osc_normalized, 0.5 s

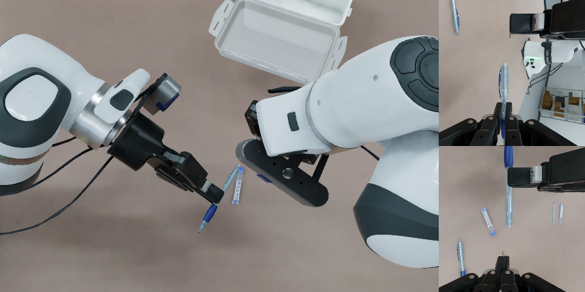R 307 -77 174, 26 32 -91, 43 81 40, 2. L 223 -1 159, -43 -80 -43, -26 -34 90, 8. Camera 0 -3 799, 43 -1 -90, 0 -100 1

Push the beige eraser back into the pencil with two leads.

[-0.048, 0.029, -0.002, 0.000, 0.000, 0.000, 0.96, 0.002, 0.003, -0.004, -0.005, -0.006, -0.002, 0.88]
